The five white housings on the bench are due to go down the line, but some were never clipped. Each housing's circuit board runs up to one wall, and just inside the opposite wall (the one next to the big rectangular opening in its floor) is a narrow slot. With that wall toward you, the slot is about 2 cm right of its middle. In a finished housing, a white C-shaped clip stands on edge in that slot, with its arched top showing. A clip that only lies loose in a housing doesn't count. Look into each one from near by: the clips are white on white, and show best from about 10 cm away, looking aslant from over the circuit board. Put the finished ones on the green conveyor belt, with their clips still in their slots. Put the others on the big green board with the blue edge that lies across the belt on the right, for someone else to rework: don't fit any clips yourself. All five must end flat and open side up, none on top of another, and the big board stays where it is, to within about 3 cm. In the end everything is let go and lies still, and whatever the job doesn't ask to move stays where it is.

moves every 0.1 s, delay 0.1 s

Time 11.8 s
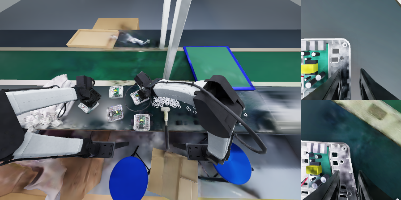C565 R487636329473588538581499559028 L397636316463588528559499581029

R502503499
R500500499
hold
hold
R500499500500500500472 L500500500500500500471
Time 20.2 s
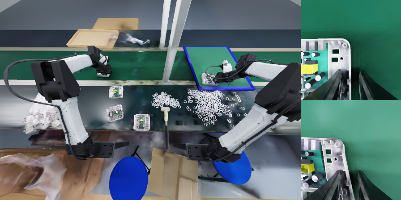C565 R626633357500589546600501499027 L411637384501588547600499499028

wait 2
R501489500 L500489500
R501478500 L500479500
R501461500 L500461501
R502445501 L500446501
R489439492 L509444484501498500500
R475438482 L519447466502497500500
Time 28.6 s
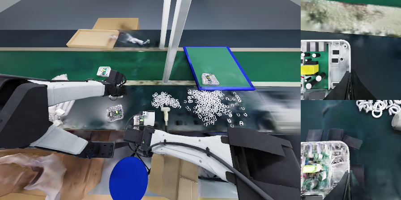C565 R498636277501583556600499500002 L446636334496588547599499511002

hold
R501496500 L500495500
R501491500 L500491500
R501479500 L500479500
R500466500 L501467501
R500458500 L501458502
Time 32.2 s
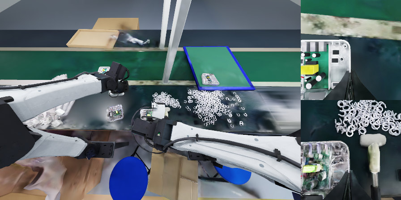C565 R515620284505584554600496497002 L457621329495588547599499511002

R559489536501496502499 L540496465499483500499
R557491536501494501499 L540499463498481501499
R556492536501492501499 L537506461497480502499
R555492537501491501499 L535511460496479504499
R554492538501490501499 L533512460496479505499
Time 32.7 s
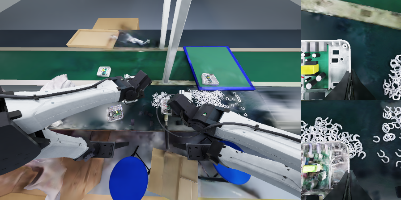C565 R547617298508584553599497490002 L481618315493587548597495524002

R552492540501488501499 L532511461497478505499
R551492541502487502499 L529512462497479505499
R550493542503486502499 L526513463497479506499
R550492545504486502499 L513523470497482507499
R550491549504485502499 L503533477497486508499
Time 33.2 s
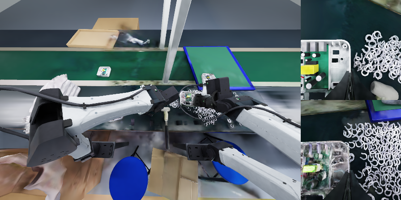C565 R577618309509587549599497487002 L503621302488588545591491540002

R552486556507486502499 L488538486497489509499
R554482559509486502499 L484537493498492509499
R556484558509487502499 L484530497498495508499
R558487557509488501499 L484526498499497507499
R560490555508489501499 L484523498498498507499
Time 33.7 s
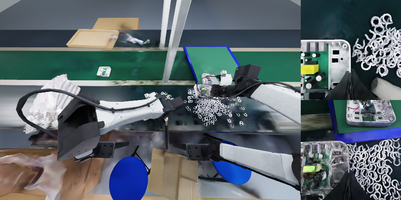C565 R604618325506587548600499490002 L504630299484589543588493547002

R560491553508490501499 L484521498498498508499
R562492552507491501499 L484518498498498508499
R562494549505491502499 L484516497498498508499
R561497547504492502499 L483513497498498508499
R561500545503492503499 L482512497498498508499
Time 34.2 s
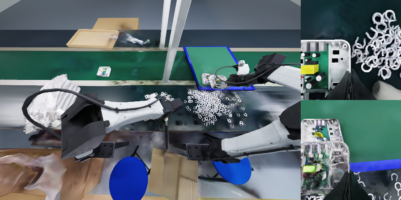C565 R631617341506585552600498492002 L505633299484589544588492547002

R558504541503493504499 L481512497498498509499
R555508539502493504499 L481512496498498509499
R536523528501494505499 L484511496497499508499
R517537518500494505499 L487507496497499507499
R498542508500494506499 L491505497497500504499
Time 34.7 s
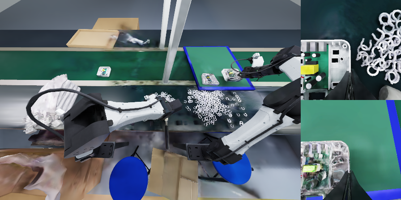C565 R660620355507584553600496493002 L502635299479588543588497548002

R492537508501494505499 L494504498498500502499
R493527510503495504499 L496503498
R495521512505496503499 L496503498
R495516512505496503499 L497503498
R495514511504496503499 L497503498
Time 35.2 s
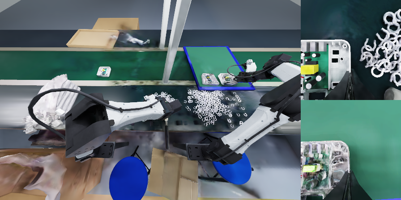C565 R659629355504586551600498495002 L501635298478588543588498548002

R495511511504496503499 L497502498
R495511510504496503499 L497502498
R495510510504496503499 L497502499
R494510510504496503499 L497502499
R495509508503497503499 L497502498
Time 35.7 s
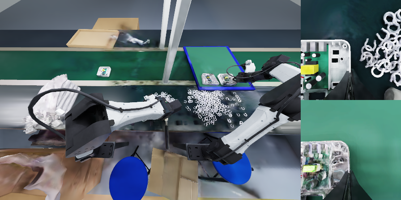C565 R658630356502585553600499496002 L501635298478588543588498548002

R496505506502498502499 L497502498
R497503503 L497502499
R498502501 L497502499
R498502500 L497502499
R499502499 L497502498
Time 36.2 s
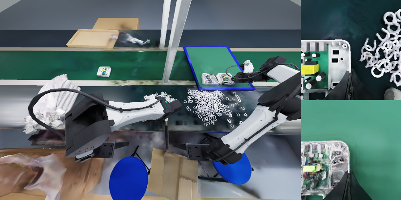C565 R658631357500583555600501498002 L501635298478588543588498548002

R499502499 L497502498
R499502499 L497502498
R499502499 L497502499
R499502499 L497502499
R499502498 L497502498
R499502498 L497502498
R500501498 L497502498
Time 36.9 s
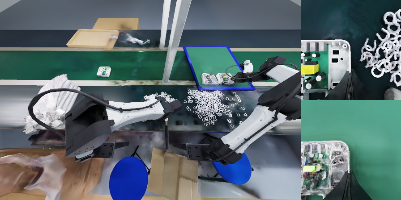C565 R658631358500583555600501498002 L501635298478588543588498548002

R500501498499501500527 L497502499499500501527
R500502498499501500527 L497502499499500501527
R500501498499501500519 L500501499499500500519
R502498499 L503500499
R503497500 L503500499
R503497500 L503499499
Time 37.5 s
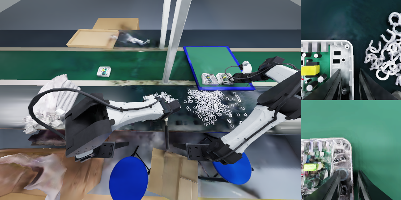C565 R657632357499585553600502499027 L500636298477587543588500548028

R503497500 L503500499
R503487500 L503490499
R503478500 L503480499
R502463500 L503461499499502499500
R503447502 L505443502501504498500
R499439500503499498500 L496436502502517496500
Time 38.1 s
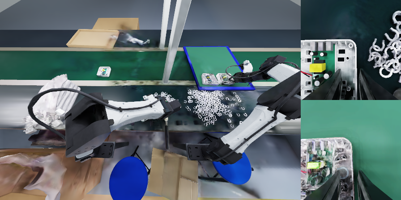C565 R657628357499585552600502498027 L499632297474588539588505547028

R494439497502498499500 L485435499503529495500
R468455484501496500500 L468453495503539495510
R447461476502495499500 L466472496503545494510
R428468470503493498500 L468488498504548494510
R427468478507492496500 L475491500505550492505
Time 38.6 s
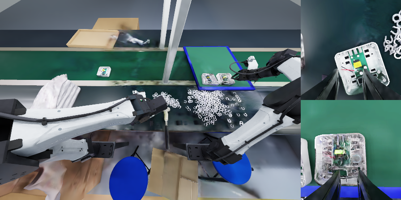C565 R643620348493588547600507502027 L479621292489591541599508509040

R433472484509493494500 L480489501506552490507
R436479482509495495500 L482486502507553489505
R437483480508496495500 L482485502507554489507
R436483480508496496500 L480487500507555490505
R436482481509496496500 L479489498508556491507
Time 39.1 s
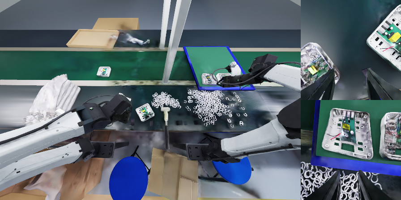C565 R611619336489588547599505514027 L459623288516593534591500457050

R436483481509496497500 L477491495508558491505
R435486479508497497500 L479495493508558492506
R435488479507498498500 L481500490508557493500
R435489478507498498500 L489503490509552493505
R436490478506499499500 L493505492509546493500
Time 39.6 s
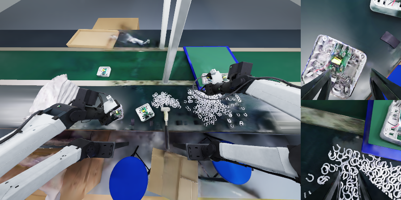C565 R581618324486587548597502525027 L443626285536592517557493418060

R436491477506500500500 L498501496510537493500
R436493477506500500500 L500498500511529494500
R436494477506501501500 L504494505511520495500
R436494477506502501500 L506492508510513496500
R437493478506503501500 L507491509509508496500
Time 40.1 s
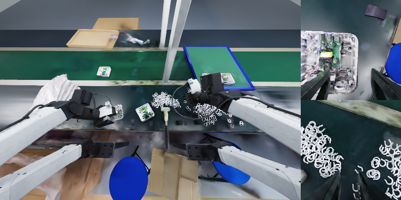C565 R550620310481587546593500537027 L440629282543590506530492405061

R437493479506504502500 L506491511509505496500
R438494479506504502500 L506491511508503497500
R437496480505505502500 L505491511508502497500
R438498483505505503500 L504492511507501497500
R437495488506505504500 L503493510506501498500
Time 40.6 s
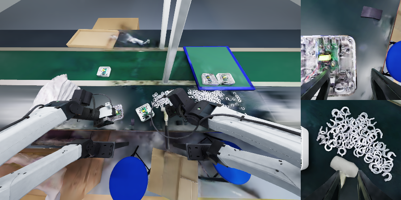C565 R522624296480588544589497545027 L441628282545589507526494404061

R446497494507505505500 L502495508505501499500
R454501497506505506500 L501496506503500500500
R468501502506505506500 L500497505
R475498505506505506500 L500498503
R482491509506504506500
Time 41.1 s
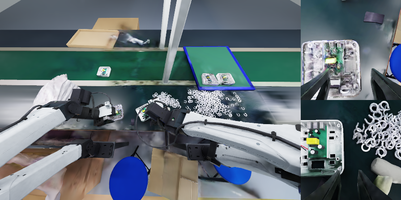C565 R507630290480587545589497546027 L441627284546588510525498403061

R486487510506504506500
R489485510505503505500
R491486510505503504500
R491486509505502504500
R492488508504502503500
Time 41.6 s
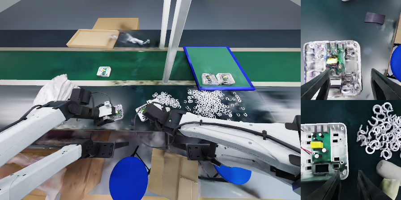C565 R505629290480586546590498544027 L441627284546588511525498403061

R493490506504501503500
R495493504503501502500
R498496502
R500498501
R500498501
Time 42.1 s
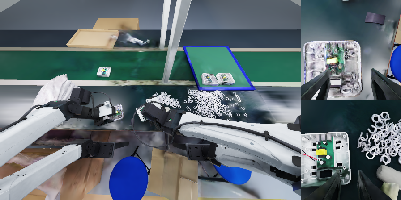C565 R503627292478584550590498543027 L441627284546588511526498403061

hold
hold
R497500505500499501500 L501501498500500500467
R495501510500498501500 L503502495500499500467
R492504516500496500500 L505504492500499500482
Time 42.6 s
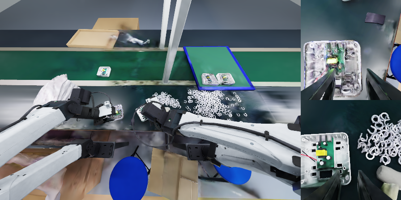C565 R503626293478583551590499543027 L441627284546588511527498404029

R490508519499495499500 L507505488
R491510516498494499500 L505508486
R492509511498494499500 L503508488
R494512504498494500500 L501513492
R496516501498495500500 L501516494
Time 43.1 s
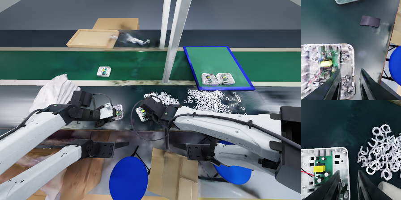C565 R500627299476583551590498544027 L444627282547588512527498404029

R498519499497496500500 L500518495
R500517497497497499500 L500515497
R503518496497497498500 L499514498
R504520495497497498500 L499514498
R505522494497497498500 L499516496
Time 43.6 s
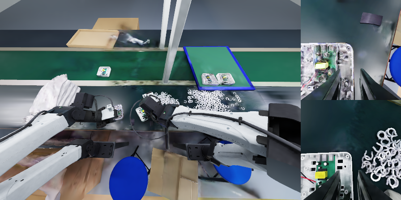C565 R498629301474582552589500546027 L444630282547587512527498404029

R506523494496497497500 L499515496
R507522493496497497500 L499514496
R506519494496497497500 L499512496
R506517494497498497500 L499510496
R507516494497498497500 L499509495
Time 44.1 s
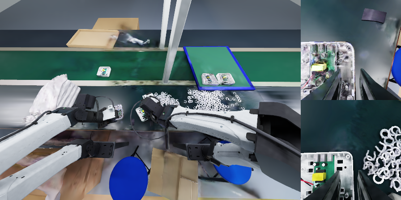C565 R498632301474582551589500546027 L444633282547587512527499404029

R507516494496498497500 L499508495
R508515494496498497500 L499508494
R508515493496498497500 L499508494
R507514494497498497500 L499507494
R504509496498498498500 L499504497
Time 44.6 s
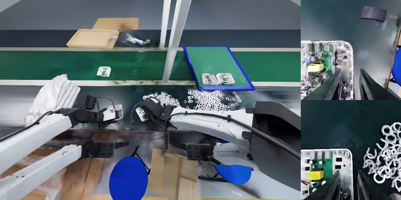C565 R499634300475583550589499547027 L444634281547588511527498404029

R501503499
hold
hold
R500499500500500501472 L500500500500499500472
R500499500500500500472 L500500500500499500472
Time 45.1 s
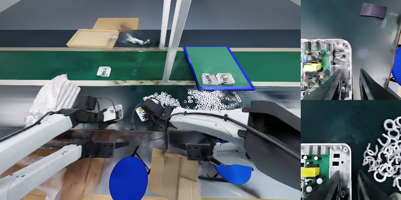C565 R499636299475584548588499548010 L444635280546588511527498404012

R500499500500501500490 L500499500500499500489
hold
hold
hold
R501495500 L500495499
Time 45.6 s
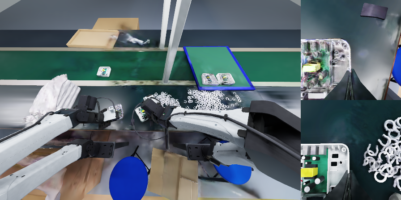C565 R499636299475584548588499548002 L444635281546588512528498404002

R501490500 L500491499
R501478500 L500478500
R501466500 L501467502
R500458501 L501461505
R496452503502500503499 L501462503
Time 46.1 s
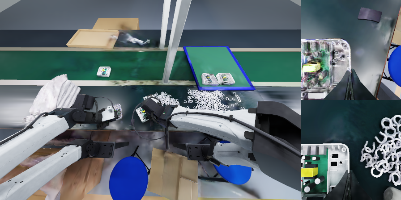C565 R501632298477586546588497548002 L443628281545588513529499404002

R496459504502500503499 L501472498
R497468503 L501479496
R498479501 L501487497
R497483502 L501490500
R496483503502500503499 L501492503
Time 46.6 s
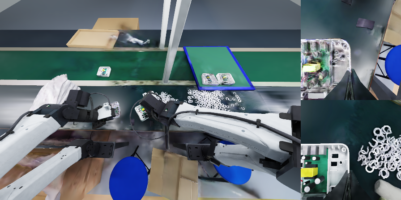C565 R501625298478586546588497548002 L443622280545588511529497404002

R494482504503500504499 L501492505
R493481505503500505499 L501491506503501499499
R492481505504500505499 L501491507503501499499
R492483505503500505499 L501493506503501499499
R494488504503500503499 L501496504
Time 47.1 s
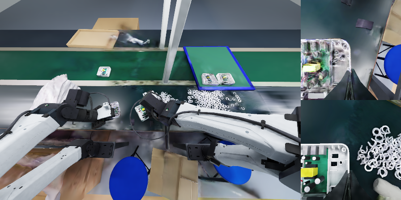C565 R500622299476585547588498548002 L443621280545588511529497404002

R497495502 L501498501
hold
hold
hold
hold
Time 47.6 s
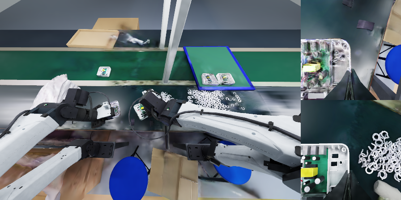C565 R499621299475584548588499548002 L443620280545588511528498404002

hold
R509500505500502500499 L501499506500498499499
R517499510500504500499 L501499511500496499499
R535496519500506500499 L501499523500492500499
R551496525499509500499 L501500533500488500499
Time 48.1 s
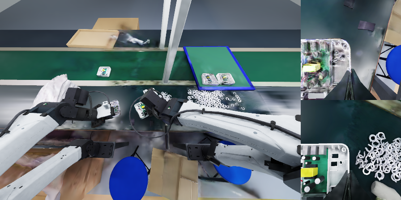C565 R503619303476583550590499544002 L443620282546588512530498404002

R564498529498510499499 L501499547500483500499
R568500530497509499499 L500499557501479501499
R568502530497508499499 L499499566502476501499
R568504529496508499499 L497500571502473502499
R565505529495507499499 L496501574502471502499
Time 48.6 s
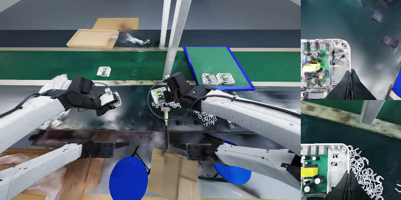C565 R532614321488582556597499523002 L445619301544588520549495413002

R563506530495506500499 L496501575502470503499
R560504533496506500499 L495501575502470503499
R557503538497506501499 L495502575503470503499
R555505541496506501499 L494503575502469503499
R555509541496506502499 L494504573502469503499
